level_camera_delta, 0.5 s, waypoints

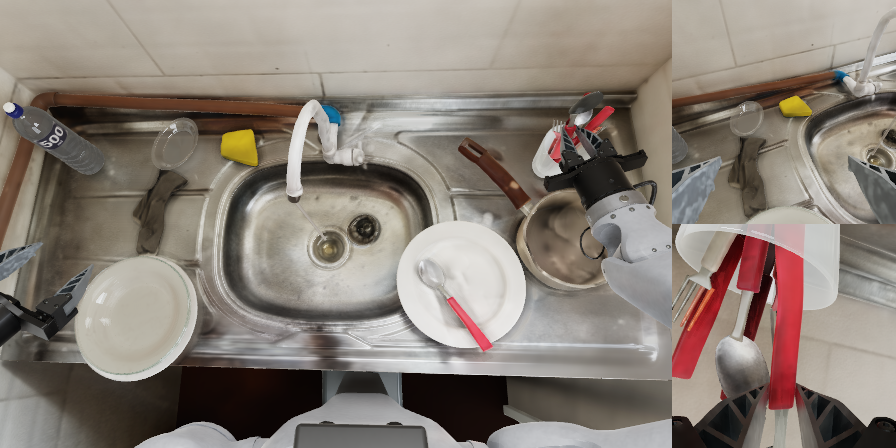R 349 661 327, -15 30 94, -96 20 -22, 15. L -401 552 98, 30 58 76, 93 1 -37, 83. Camera 837, -5 97 26, 100 6 0

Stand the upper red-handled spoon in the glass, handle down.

R498542494498499500485
